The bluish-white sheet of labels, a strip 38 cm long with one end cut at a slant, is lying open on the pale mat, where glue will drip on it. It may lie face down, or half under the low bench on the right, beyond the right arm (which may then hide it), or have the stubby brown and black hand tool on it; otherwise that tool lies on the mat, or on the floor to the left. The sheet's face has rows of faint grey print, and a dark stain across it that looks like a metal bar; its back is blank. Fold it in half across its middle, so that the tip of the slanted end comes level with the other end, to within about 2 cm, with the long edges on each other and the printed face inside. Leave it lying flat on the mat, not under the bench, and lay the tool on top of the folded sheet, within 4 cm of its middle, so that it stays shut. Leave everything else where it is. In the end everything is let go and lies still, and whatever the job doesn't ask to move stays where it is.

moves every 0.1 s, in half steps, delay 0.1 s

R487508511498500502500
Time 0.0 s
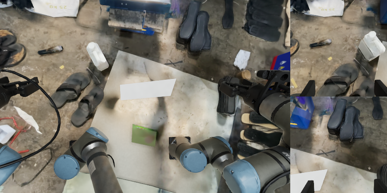C583 R597631272500586551600501499088 L412634271500588548600500500088

R445530538491498505500
R385566571483494508500
R320606592475492511500
R268640590469490511500
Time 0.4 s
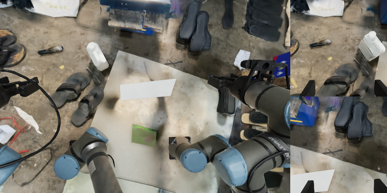C583 R580641282495590543600505502088 L412634271500588548600500500088

R227676568463492508500
R317620534475494503500
R308636504474496499500
R288662474472496497500
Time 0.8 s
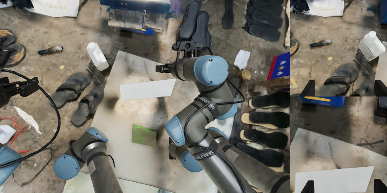C583 R542665291490596526599509505088 L412634271500588548600500500088

R310646472474496495500
R333642447479496494500
R337648425479498490500
R359632432481498492500
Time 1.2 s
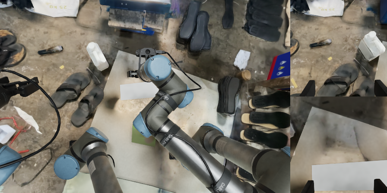C583 R505695281494599509600505506088 L412634271500588548600500500088

R397610430485500490500
R419594434489498493500
R419596430489498491500
R467542470494500495500
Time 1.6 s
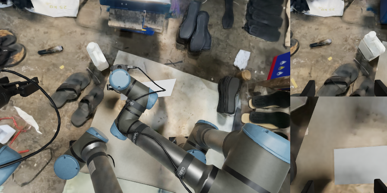C583 R488714269500600501600500507088 L412634271500588548600500500088

R491512493
hold
hold
hold
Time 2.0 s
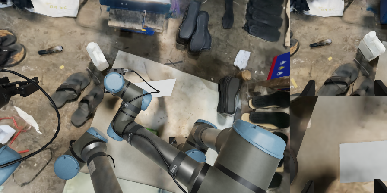C583 R487716268501600500600499506088 L412634271500588548600500500088

hold
R500512500500500500460
R500524500500498500460
R502534500500498500460
R502532500500498500476
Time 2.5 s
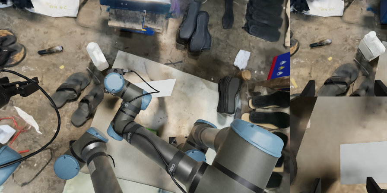C583 R486719268500600500600500507055 L412634271500588548600500500088

R502530498500500500492
R502526498
R502524498
R502522498500500500488
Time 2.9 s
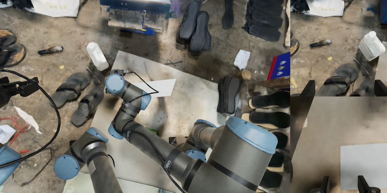C583 R487723268500600500600500507046 L412634271500588548600500500088

R502520498500500500488
R502518498500500500488
R500516500
R500516500
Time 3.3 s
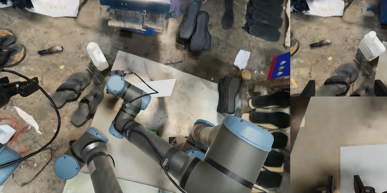C583 R487727268500600500600500507034 L412634271500588548600500500088

R500514500
R502514498
R502512498
R502510498
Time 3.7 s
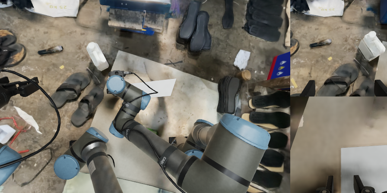C583 R487729268500600500600500507034 L412634271500588548600500500088

R500510498
R502510498
R502508498
R502506500
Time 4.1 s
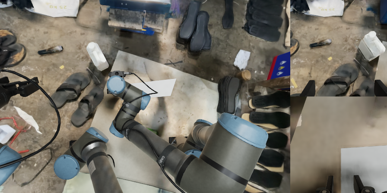C583 R487731268500600500600500507034 L412634271500588548600500500088

R500506500
R500508500
R500506500
R502508498
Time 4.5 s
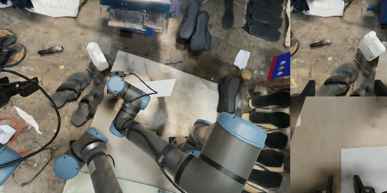C583 R486732268500600500600500507034 L412634271500588548600500500088

R502508498
R502508498
R500506500
R502506500
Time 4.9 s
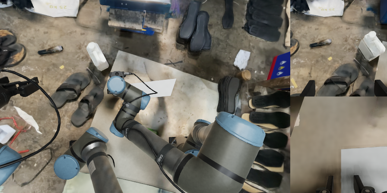C583 R487733268500600500600500507034 L412634271500588548600500500088

R502506500
R502504498
hold
hold
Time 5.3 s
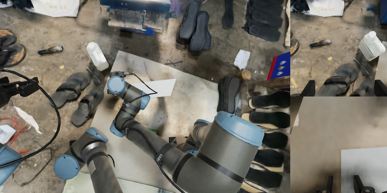C583 R487733268500600500600500507034 L412634271500588548600500500088

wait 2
R500502500
hold
R500504500
hold
R500504500
hold
R500504500
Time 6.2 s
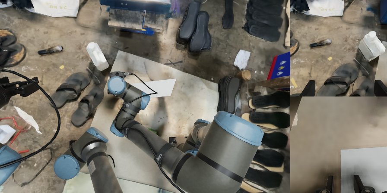C583 R487734268500600500600500507034 L412634271500588548600500500088

R500504500
R500504500
R500504500
hold
R500504500
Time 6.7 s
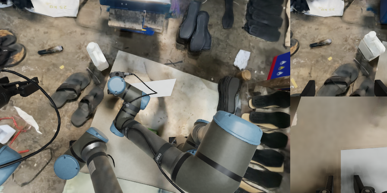C583 R487735268500600500600500507034 L412634271500588548600500500088

hold
R500504500
hold
R500504500
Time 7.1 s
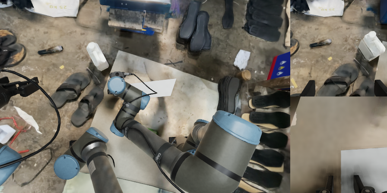C583 R487735268500600500600500507034 L412634271500588548600500500088

hold
R500504500
hold
R500504500
hold
R500504500
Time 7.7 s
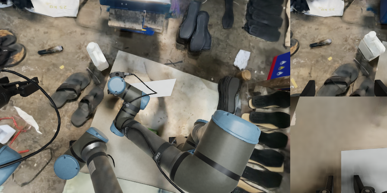C583 R487736268500600500600500507034 L412634271500588548600500500088

hold
R500504500
hold
R500504500
R500504500
R500504500
R500500500
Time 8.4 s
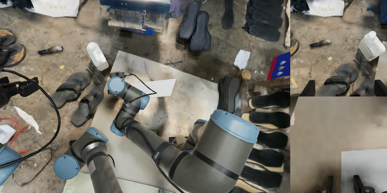C583 R487737268500600500600500507034 L412634271500588548600500500088

hold
R500498500
R500496500
R500494500
R500494500
R500494500
R498494502
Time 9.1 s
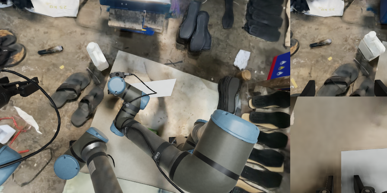C583 R487736268501600500600499507034 L412634271500588548600500500088

R498494502500500500466
R498496502500500500466
R500496500500500500468
R500498500500500502484
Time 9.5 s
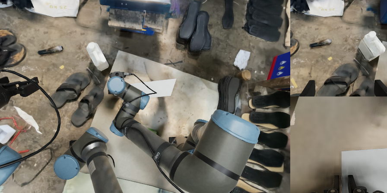C583 R487736268501600500600499507009 L412634271500588548600500500088

R500498500500500502492
R500500500500500500492
R500500500500500498492
hold
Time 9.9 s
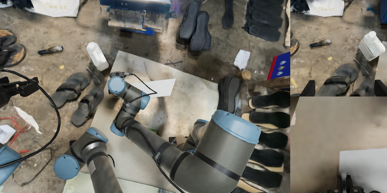C583 R487736268501600500600499507009 L412634271500588548600500500088

hold
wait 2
R504470500
R508440501
R508446503
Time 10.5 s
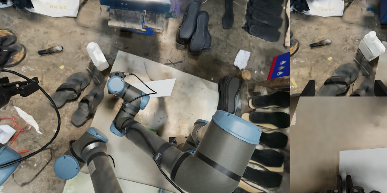C583 R487731268501600500600499507009 L412634271500588548600500500088

R504476502
hold
hold
hold
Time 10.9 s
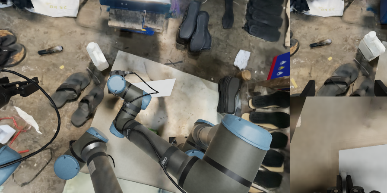C583 R488728268501600500600499507009 L412634271500588548600500500088

R500488500
R502476500
R502466500
R502464500
R502464500
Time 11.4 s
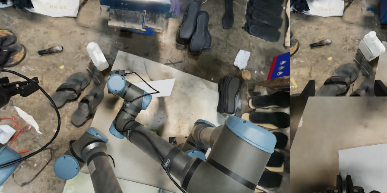C583 R488724268501600500600499507009 L412634271500588548600500500088

R502464502
R502468502
R502468502
R502466500500498502492
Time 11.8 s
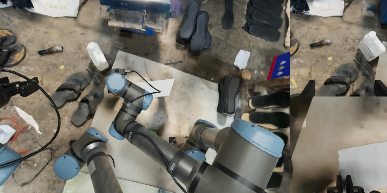C583 R488718268501600500600499507009 L412634271500588548600500500088

R502464500
R502464500
R502466500
R502466502
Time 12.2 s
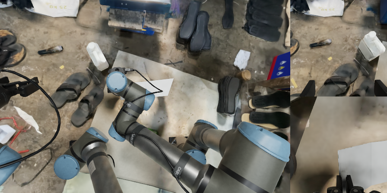C583 R489712268500600499600500508009 L412634271500588548600500500088

R502468502
R502466502
R502466500498500500492
R502464500
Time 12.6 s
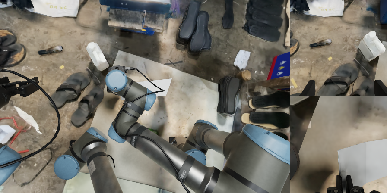C583 R489706268500600499600500508009 L412634271500588548600500500088

R502466500
R502466500
R502466500
R502466502
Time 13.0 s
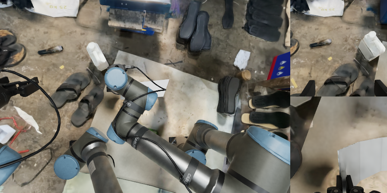C583 R490700268500600498600500508009 L412634271500588548600500500088

R502466502500498500492
R502466502
R502464500
R502464500
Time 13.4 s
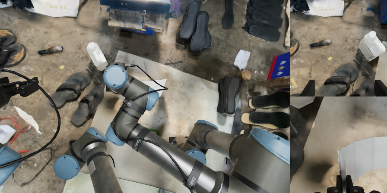C583 R490694268501600498600500509009 L412634271500588548600500500088

R502464500
R502466500
R502468500
R502468500498498500492
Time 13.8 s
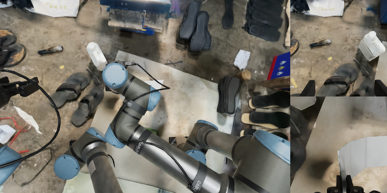C583 R490688268500600498600500509009 L412634271500588548600500500088

R502466502
R502464502
R502466500
R502466500
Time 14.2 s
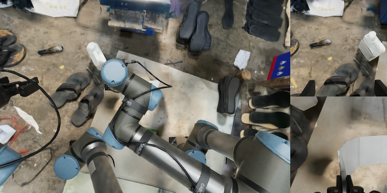C583 R491682268501600497600499510009 L412634271500588548600500500088

R502466500
R502466500
R504466500
R504466500
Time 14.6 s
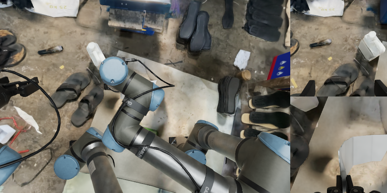C583 R491677268501600497600499510009 L412634271500588548600500500088

R502464500
R502464500
R502464500500498502492
R502466500
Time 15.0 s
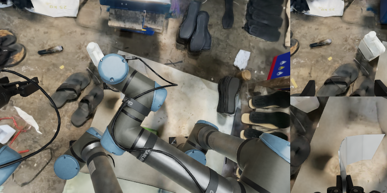C583 R491670268501600497599500510009 L412634271500588548600500500088

R502468500
R502468502
R504466500
R502464500
